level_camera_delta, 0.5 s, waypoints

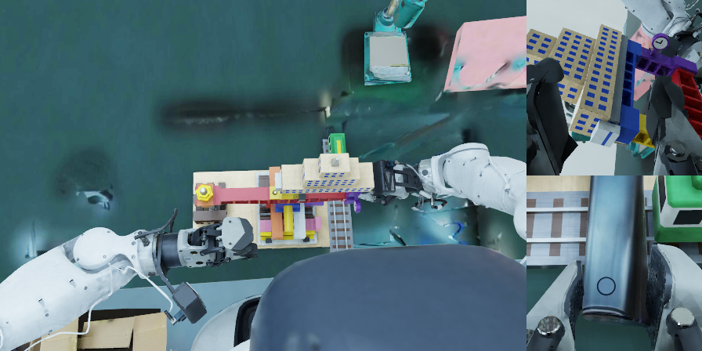R 214 1024 248, -87 50 -2, -2 0 100, 35. L -23 761 89, 99 -9 9, 12 93 -36, 43. Camera 1050, 0 97 26, 100 0 0

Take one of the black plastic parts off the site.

R508498500500500500465 L500500500500500500501
